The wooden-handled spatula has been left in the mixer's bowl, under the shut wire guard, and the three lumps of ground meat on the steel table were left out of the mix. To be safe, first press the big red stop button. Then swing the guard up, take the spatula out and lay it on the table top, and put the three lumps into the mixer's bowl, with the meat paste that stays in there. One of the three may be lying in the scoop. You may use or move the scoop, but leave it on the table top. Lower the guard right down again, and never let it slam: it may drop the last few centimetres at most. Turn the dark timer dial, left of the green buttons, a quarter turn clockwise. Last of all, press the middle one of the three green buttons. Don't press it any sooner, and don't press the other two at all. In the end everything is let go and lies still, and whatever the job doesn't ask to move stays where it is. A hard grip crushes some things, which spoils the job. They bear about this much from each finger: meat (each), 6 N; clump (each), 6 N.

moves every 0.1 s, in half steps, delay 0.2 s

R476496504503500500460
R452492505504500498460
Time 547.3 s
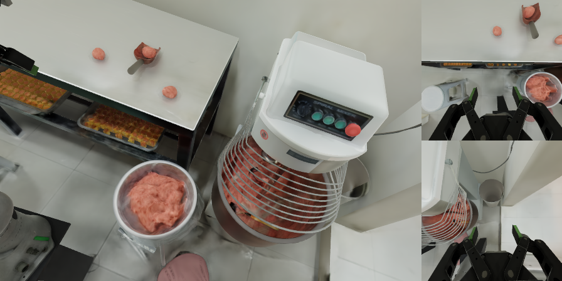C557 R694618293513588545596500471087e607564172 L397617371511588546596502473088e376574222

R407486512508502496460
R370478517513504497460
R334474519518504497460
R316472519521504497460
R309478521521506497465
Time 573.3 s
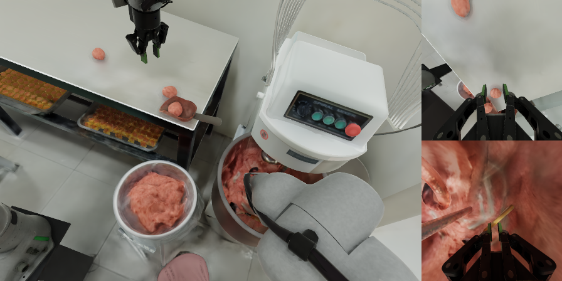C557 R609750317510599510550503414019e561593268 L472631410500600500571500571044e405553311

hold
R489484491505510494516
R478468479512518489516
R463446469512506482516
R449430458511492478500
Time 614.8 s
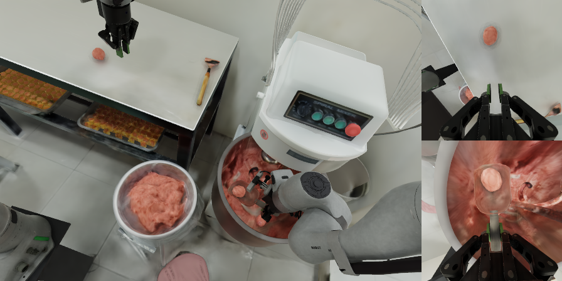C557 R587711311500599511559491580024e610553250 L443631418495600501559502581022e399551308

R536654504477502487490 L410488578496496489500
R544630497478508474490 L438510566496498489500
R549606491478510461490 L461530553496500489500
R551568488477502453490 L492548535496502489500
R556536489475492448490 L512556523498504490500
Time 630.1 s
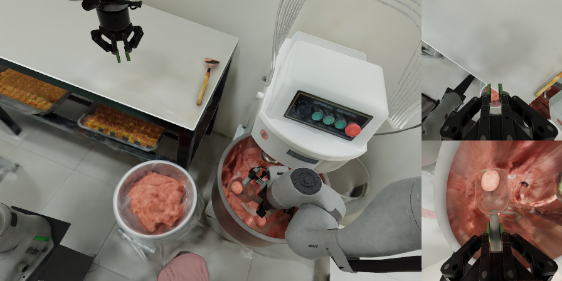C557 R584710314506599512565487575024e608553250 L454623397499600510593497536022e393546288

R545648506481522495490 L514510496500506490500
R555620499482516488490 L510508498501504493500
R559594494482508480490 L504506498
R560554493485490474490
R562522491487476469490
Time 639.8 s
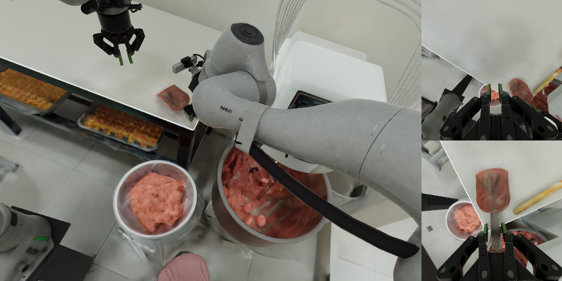C557 R511644368479596519568501573038e590559255 L456625396503600509594494534022e393546287

R553370464497530500500
R580360447494544501500
R599356434492554501500
R615364424487566503500
R627378415485572506500
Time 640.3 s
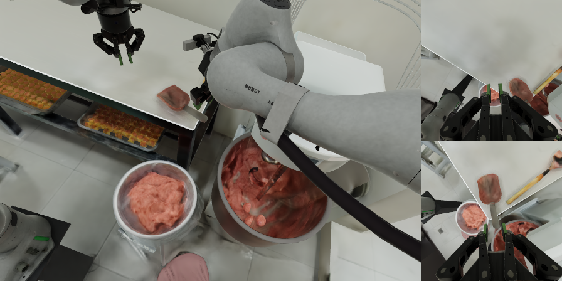C557 R519622362479596518580506559038e597554248 L456625396503600509594494534022e393546287

R636392413478580511500
R641404414476586514500
R641414420473590517500
R638422427472590521500
R631430432470590527500
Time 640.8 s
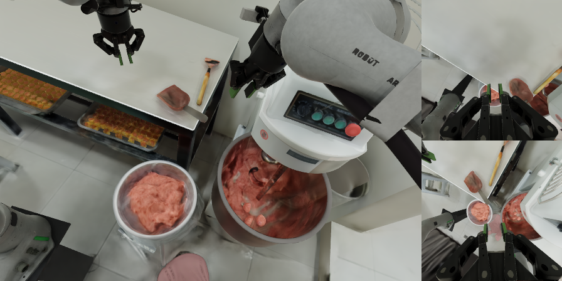C557 R541598349480597514598518511038e612548235 L456625396503600509594494534022e393546287

R624434434467590530500
R620440439465590533500
R621442441465590536500
R621446447463588539500
R623448448463588542500
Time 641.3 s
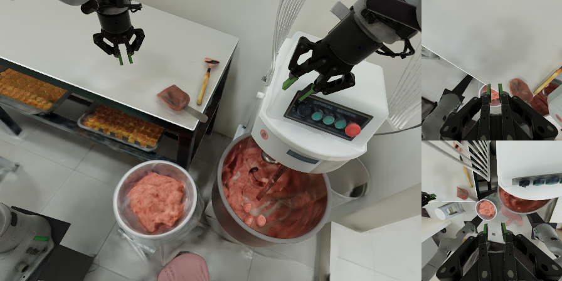C557 R566582339469595508583531453038e624547223 L456625396503600509594494534022e393546287

R629450451462586544500
R630452452462584546500
R635456456462582549500
R640458459461580553500
R647464466460576558500
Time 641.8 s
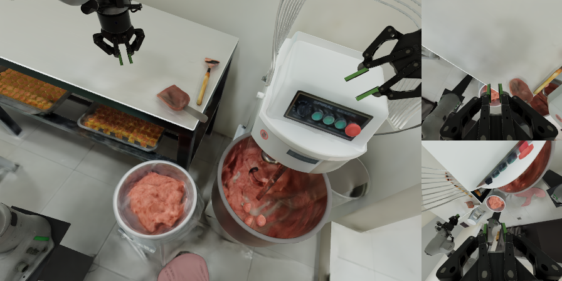C557 R592570332448585509536531412038e633548212 L456625396503600509594494534022e393546287

R651466471460574561500e519514448
R657472482464570566500e515512460
R661478490466566570500
R664486503469562575500
R665492514472558578500
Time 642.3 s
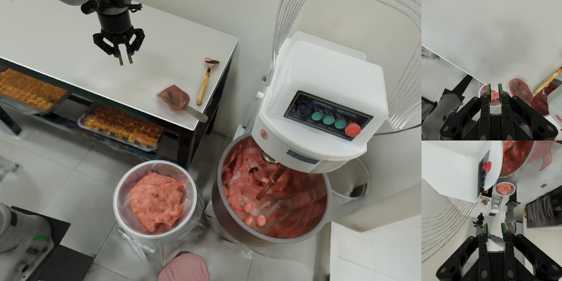C557 R623561327425563522483514402038e637550205 L456625396503600509594494534022e393546287

R665502529478552580500
R663510544482548581500
R651518559486542579500
R635522572489538576500
R592524583491530565500
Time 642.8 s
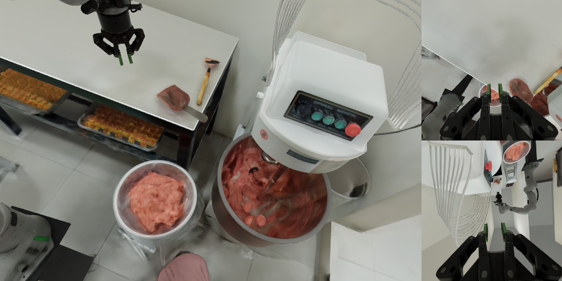C557 R656557330413521546451488413038e641551206 L456625396503600509594494534022e393546287

R554522589492522553500
R509518577492514535500
R482516568492508522500
R482514547491506514500
R491512529491506511500
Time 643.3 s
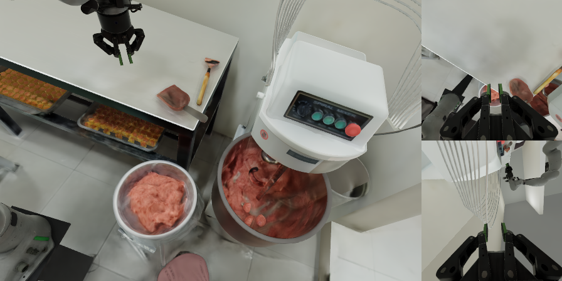C557 R667558342418494557446473420038e644551215 L456625396503600509594494534022e393546287

R500512518491504508500
R504512511491504508500
R504512511492504509500
R504512511494504508500
R504510508495504506500
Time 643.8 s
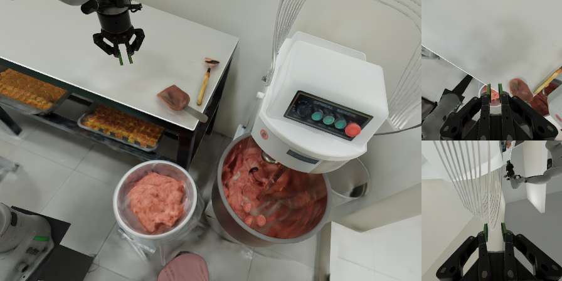C557 R666558345418493557446471421038e643550216 L456625396503600509594494534022e393546287

R501508506496502505500
hold
R497498500
R498496499
R500494497
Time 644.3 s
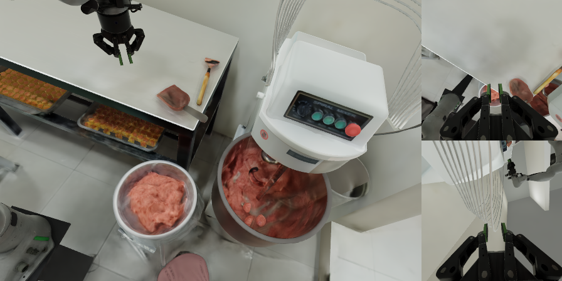C557 R666560346420493559446468423038e643550216 L456625396503600509594494534022e393546287

R500494497
R501494496
R500496497
R500496497
hold
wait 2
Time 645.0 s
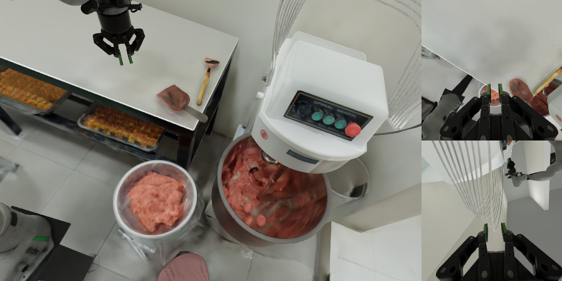C557 R666559346420492559446468422038e643550216 L456625396503600509594494534022e393546287

hold
hold
R491500511497500500481 L520490485503506497500
R484498523496500499481 L540482471507512495500
R472496534496500499482 L574468444514520493500
R465494539 L602456423520528491500
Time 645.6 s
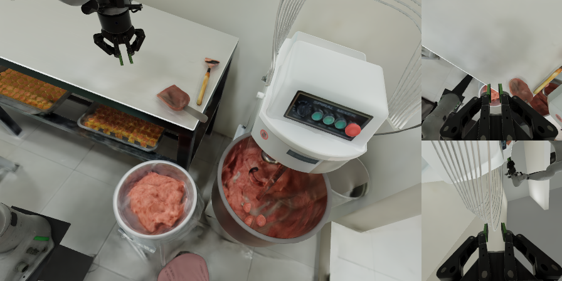C557 R666559347420492559446467422021e643550216 L458624395503599510594494532022e392546286

R461492541 L620452407525532489500
R463492539 L624458397526532488500
R465496533 L620466395526530488500
R467498530 L618474395526528488500
R479502522 L615480398526526488500
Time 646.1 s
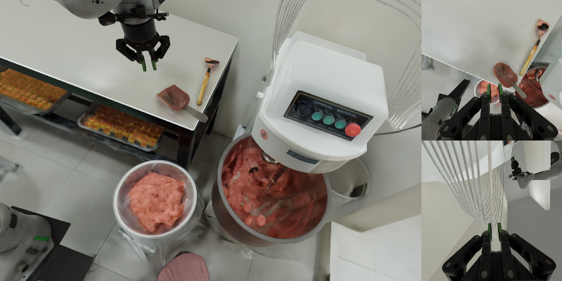C557 R658558353419494559446467422019e643550217 L481615379511597520598486512022e391546280

R490504512 L614484402526526488500
R499504507 L602490413525522489500
R502504504 L592494423520520491500
R502504504 L568498442516514493500
R502504504 L551498457514510493500
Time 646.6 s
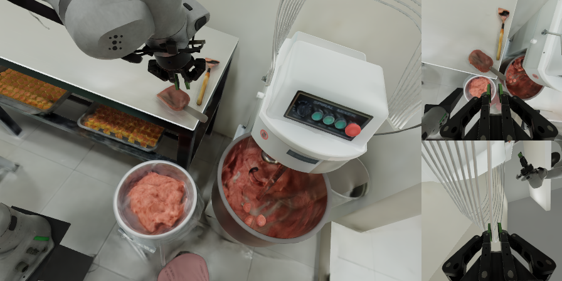C557 R655558355419494559446467422019e642550218 L505611360522593531598479493022e390547274

R502504504 L529502480509506495500
R502504504 L512504495507502495500
R503504503 L502506504
R503504503 L499508507
R503504503 L498508506
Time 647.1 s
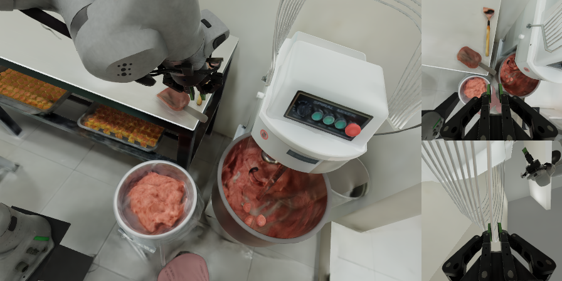C557 R656557355419493559447466423019e642550218 L511610354525591534597478488022e391547273

R500506503 L498508506
R500506503 L496508505
R500504503 L495504503
R500504503 L495500503
L495496503
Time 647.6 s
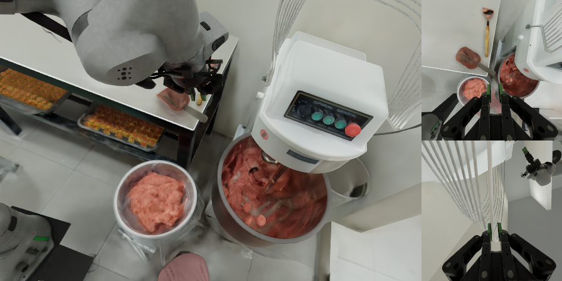C557 R656558356420493559446466423019e642550218 L512611354526590534596477487022e391547273

L494494501
L498496499
R500496497
R500496497
R500496497
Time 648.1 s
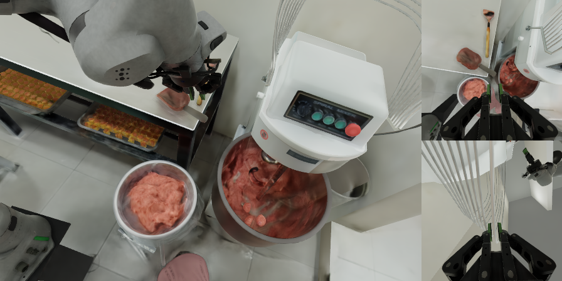C557 R656559356420494559446466423019e641550218 L511610355527590535596476488022e390547272

R500496497
R500496497
R500496497
R500496497499498502481
R500498500499500502481
R500498500499500502482
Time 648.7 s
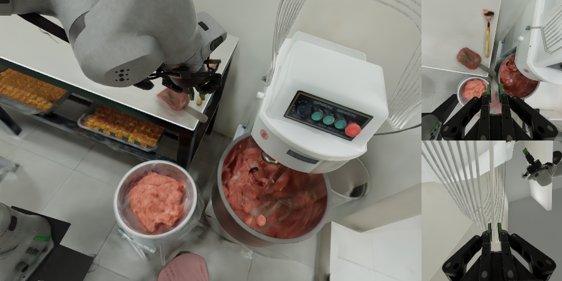C557 R656558356420494559446466423018e641550218 L511610355526590536596477488022e390547272

R502498501499500502490
R502498501499500502490
R502498501499500502490
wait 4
R498502490503500500490
R492506478507500498490
R486514455514498496490
R476522431524498493490
R465538401535496490490
R455552378540496486490
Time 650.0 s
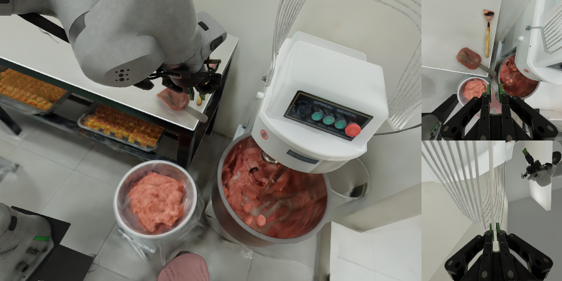C557 R655559355420493559446469422010e642550215 L511610355526590536596477488022e390547272

R450568363544494484490
R448578359545494483490
R450590363546494481490
R452596367546496481490
R455604375545496480490
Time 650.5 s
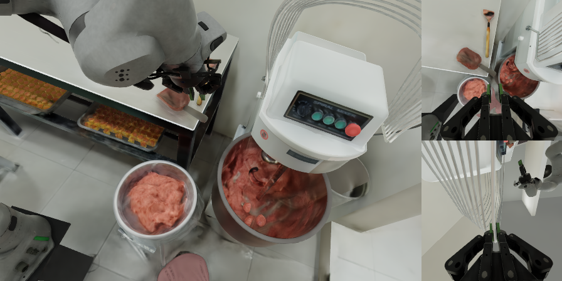C557 R648567337417485553447493415010e644553201 L511611355526590536596477488022e390547272

R459608383544496482490
R461614393544496482490
R465616401544496482490
R469620412542498480490
R472622420542498480490
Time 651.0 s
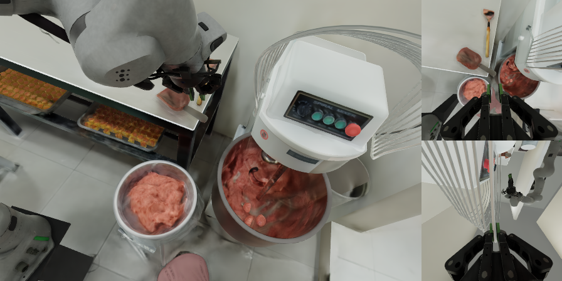C557 R641585318413480544452522415010e647558190 L511611355526590535596477488022e390547272

R476622431542498480490
R478622438542498480490
R484622448542498480490
R486622455542496480490
R489624463542496480490
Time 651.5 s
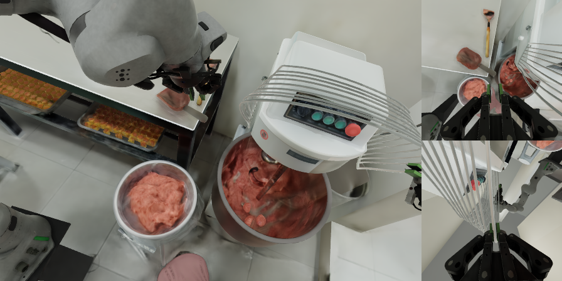C557 R636608305409480537458548423010e653562189 L511611355526590535596477488022e390547272

R491624470542496480490
R495624478542498480490
R496622483544498482490
R499618492546496481490
R503616497548494485490
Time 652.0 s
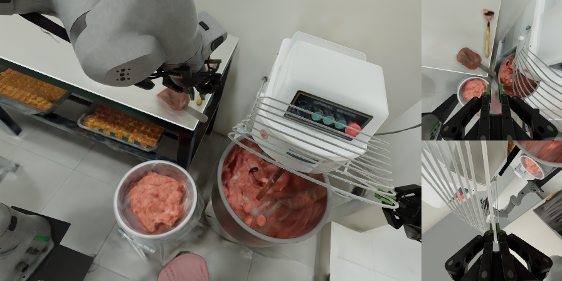C557 R634633299406485531468570436010e665567194 L511611355526590535596477488022e391547272

R505616504549494488490e617642480
R507616511550494489490
R509614518552494491490 L520498488509500495500
R512612523550494492490 L542498477522498489500
R514602527549494494490 L572496466538498479500
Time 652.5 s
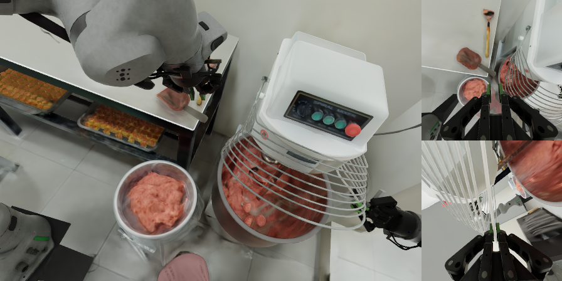C557 R635658301404491527479587455010e680582197 L511611354526590535596477488022e391547271

R514592530546494494490 L591500458549496475500
R513576529541494495490 L593508460549496475500
R512562526535496495490e542614503 L588510466546496476500
R511548522529496496490e531596497 L584508476542498477500
R510538519527498496490 L584506483538498479500
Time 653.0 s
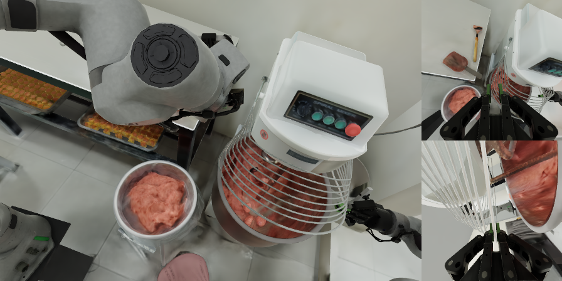C557 R637676306403491523485596475010e692600201 L528609346535573559593468484022e395548269

R510530516524498496490 L585504487535498482500
R509524515521498497490 L590502488531498484500
R506514508517498498490 L583502491524498486500
R506506505514498499490 L578502494520498488500
R503502503513498500490 L566504495515500491500
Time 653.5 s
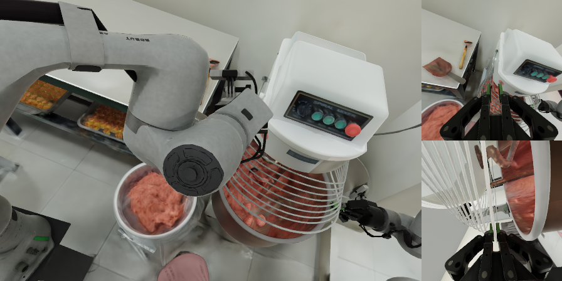C557 R638682309403492522487598482010e695608203 L543610342540550577590462478022e405549273

R504498501513498500490 L557508497504502493500
R504498501511498499490 L561518496498502493500e539530682
R504498501511498499490 L575530497502502494500
R504498501511498499490 L590538486509500495500
R504498501511498499490 L610544474517498496500
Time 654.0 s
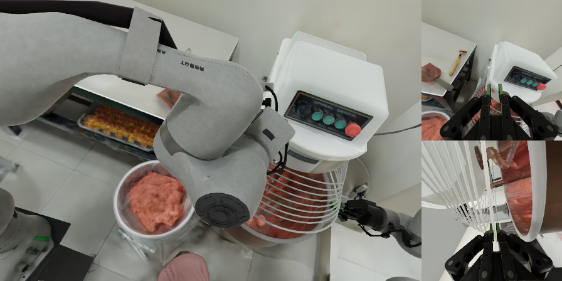C557 R638682309403492522488598483010e695609204 L553605343539537584588458477022e414552296

R504498501511498499490 L625540471519496495500
R504498501511498499490 L626534476519494495500
R504498501511498499490 L622532484515494497500
R504498501511498499490 L603528491511496499500
R504498501511498499490 L586520496510498500500
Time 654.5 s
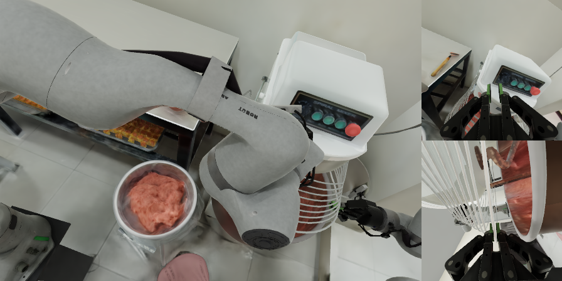C557 R638682309403492522488598483010e695609204 L571610341536523590586455477022e433565309

R504498501511498499490 L556510495506500502500
R504498501511498499490 L535500492503502505500
R504498501511498499490 L519492487504504508500
R504498501511498499490 L513488485505506507500
R504498501511498499490 L510492482505506507500
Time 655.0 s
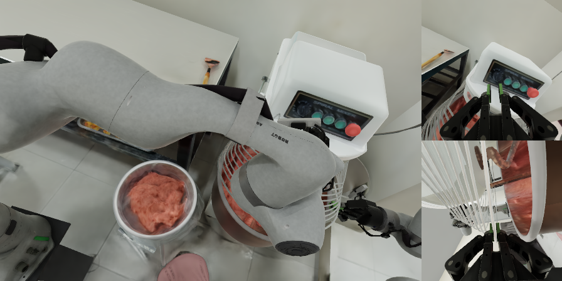C557 R638682309403492522488598483010e695609204 L581614343533520592586453480022e445575310

R504498501511498499490 L509496479505508507500
R504498501511498499490 L508496481505506507500
R504498501511498499490 L506498487503506505500
R504498501511498499490 L502500494
R504498501511498499490
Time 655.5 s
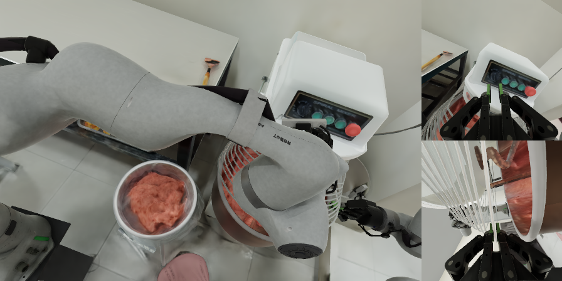C557 R638682309403492522488598483010e695609204 L582613341534519592587456477022e445576309

R504498501511498499490
R504498501511498499490
R504498501511498499490
R504498501511498499514 L506506521
R504498501511498499510 L514510540
R521502499513498500510 L520514558
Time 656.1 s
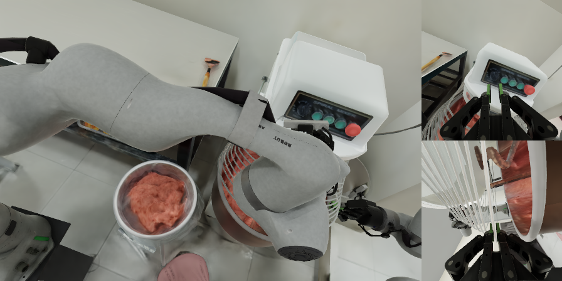C557 R638682309403492522488598483010e695610204 L582612341535519592587457476022e445576309

R534504494513498500500 L528518567
R549508488513498500500 L527516558
R558514486513498500500 L527514546
R560514484512498502500 L523512532
R555512486510498500500 L521508525
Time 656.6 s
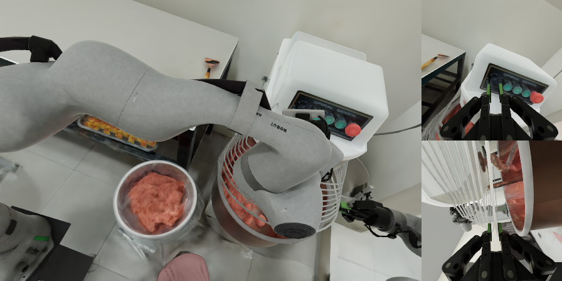C557 R647683308403492522488598484019e696610204 L585614351535518592587457475022e446578312

R530510491510496500500 L517506514
R507508495510496500500 L514504509
R488506498507496501500 L512502505
R482506500507494501500 L510502503
R479504501507494501500 L512502502
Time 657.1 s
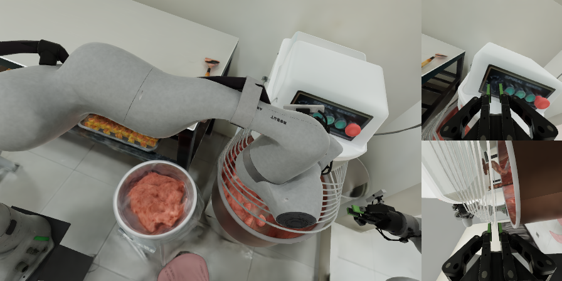C557 R657684306403492523488598486019e696613203 L586615354535519592587457475022e447580313

R482504500507494501500 L509502502
R485502503507496501500 L509502502
R489500504506498499500 L506504502
R495498503 L502502504
L501502506
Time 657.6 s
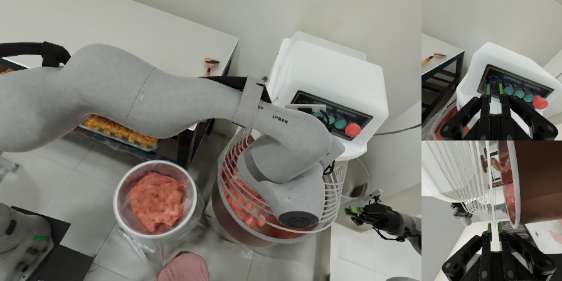C557 R654685306403490520488598488019e696615203 L587615354536519591587457475022e447580313

L498502506
L498502506
L498502506
L498502506
L498502506
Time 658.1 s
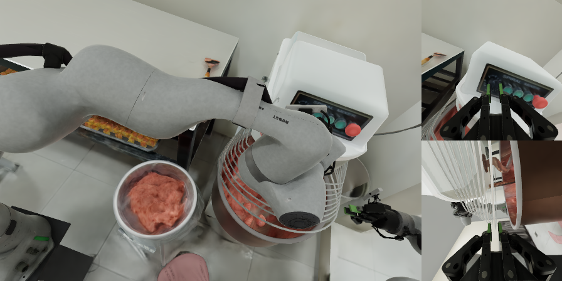C557 R654684306403490520488599489019e696616203 L588615354536519591587457475022e448581313

L498502506
R496502499 L498502506
R496502499 L498502506
R496502499 L497500503500498500478
R496502499 L497500500500498500478
R496500499 L497500500500498500480
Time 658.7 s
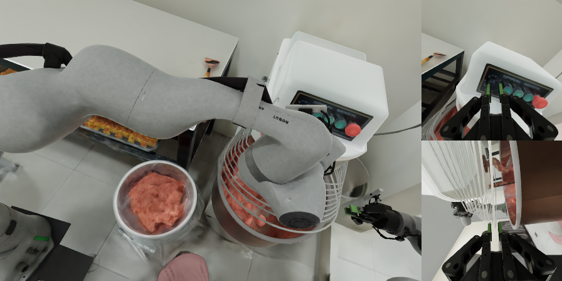C557 R655684306403491521488599489019e696616202 L588615353536519591587457475021e448581313

R496500499 L494498495500500500495
L494498495504502514494
L494498495511506527494
L494498495519510552494
L494498495527514571494
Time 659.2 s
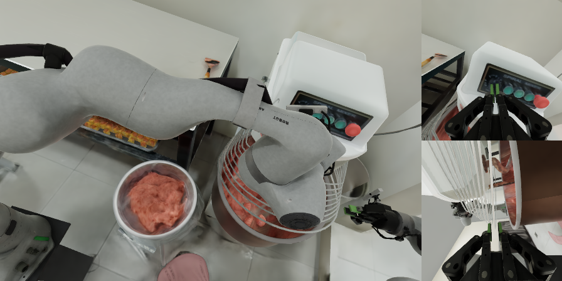C557 R654684306403491521488599489019e696616202 L587616353535519592589462474006e448581313

L494498495532518584494
L494498495534518590494
L495498493535520593494
L495498493533520595494
L495498493533520595494
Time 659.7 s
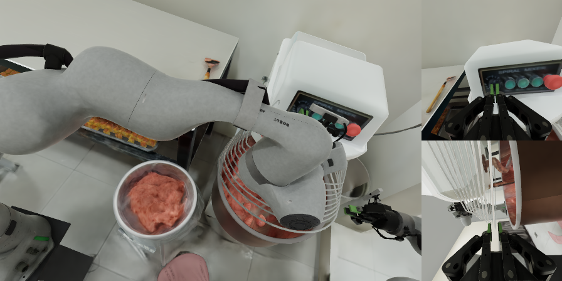C557 R654684306403491521488599489019e696616202 L587616354535518592591518462006e448581312

L497498495532520594494e494476469
L497498495532520591494e494476469
L497498495528520588494
L497498495521516569494
L497498495515514554494
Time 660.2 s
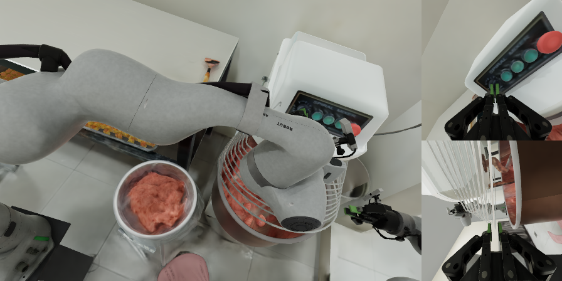C557 R654684306403491521489599489019e696615202 L587616354534517593556575466006e449580309

L497498495506508531494
L498498493500506516494
L498498493496504507494
L498498493495504503494
L498498493495504503494
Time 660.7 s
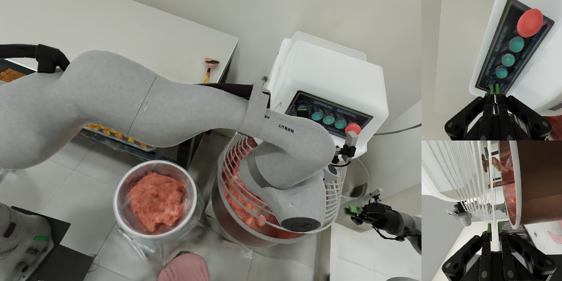C557 R654684306403491521489599489019e696615202 L587615354534517593536588471006e449579308

L498498493494504501494
L498498493494504501494
L498498493494504501494
L498498493494504501494
L498498493494504501494
L498498493494504501494
L498498493494504501494
L498498493494504501494
L492496481494504501514
L489494470494504501512
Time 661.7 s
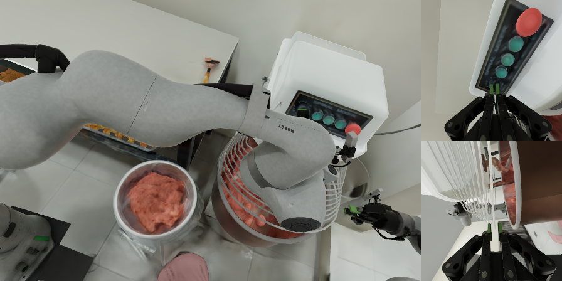C557 R654684306403491521489599489019e696615202 L587615354534517593536589471006e449579308

L485490452489504494512
L477484437486504489500
L478482435476504470500
L482482436467506455500
L490488446454510436500
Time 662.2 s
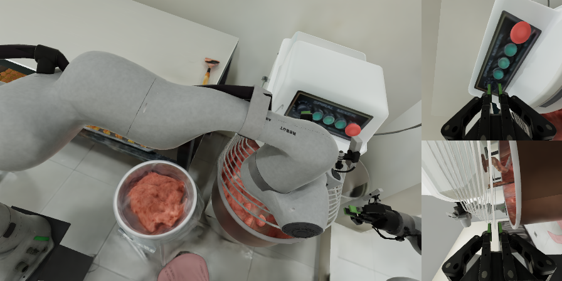C557 R654685306403491521489599489019e696615202 L590614347538519590539585465018e448578307

L497496456444512426500
L505502468440514419500
L512504476439514416500
L520504482447514423500
L524506483452514429500e482490516
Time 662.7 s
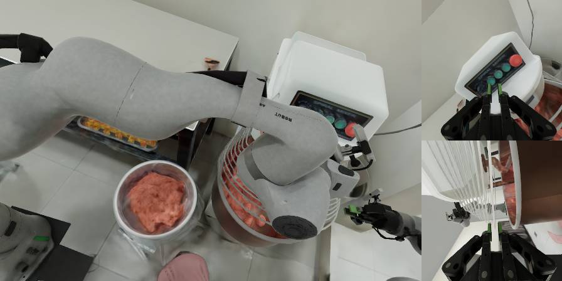C557 R654684306403491521489599489019e696615202 L596612340557525579566543439018e445575309

L523510485461510447500e491498511
L520514488469508459500
L510510490480504473500
L503506490487502484500
L496502492492502491500
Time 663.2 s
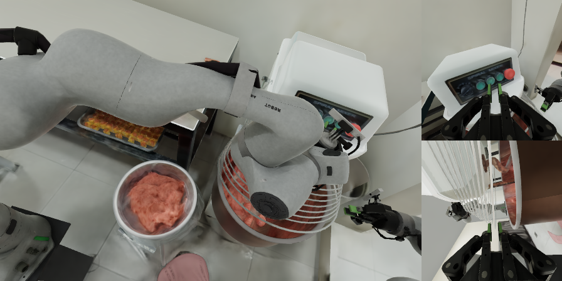C557 R654684306403491521489599489019e696615202 L602613340569519569570505429018e443576313

L495498491494502495500
L495496491495502496500
L492498491495500496500
L491498492
L492498494
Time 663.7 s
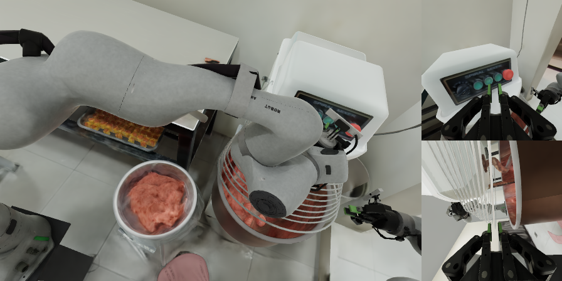C557 R654684306403491521489599489019e696615202 L603614339570520568570501428018e444577313

L492498494
L491498495
L490500497
L491500498
L490500500
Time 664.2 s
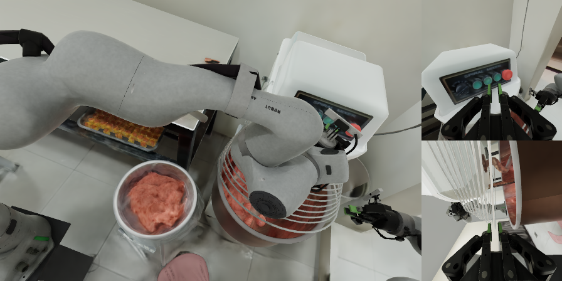C557 R654684306403491521489599489019e696615202 L603614339571520568570499428018e444576313

L492500504
L493500505
L495500506
L497502503
hold
